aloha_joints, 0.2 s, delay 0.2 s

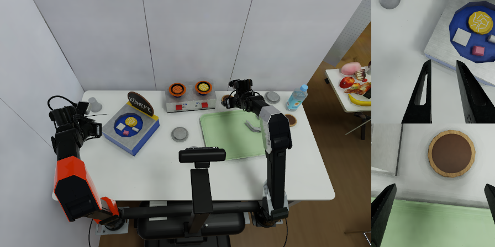R joints 13 126 -97 19 1 0, 514 -215 74, 63 15 -76, 22 -98 -2, 92. L joints 23 79 -68 33 -23 21, 302 384 195, 70 -9 -71, -13 -99 1, 25. Camera -169 40 955, 53 -2 -85, -1 -100 1
[0.396, 1.387, -1.181, 0.581, -0.409, 0.362, 0.27, 0.223, 2.199, -1.698, 0.328, 0.020, 0.004, 0.98]

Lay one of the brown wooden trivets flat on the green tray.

[0.396, 1.387, -1.181, 0.581, -0.409, 0.362, 0.28, 0.199, 2.247, -1.765, 0.368, 0.014, -0.010, 0.98]
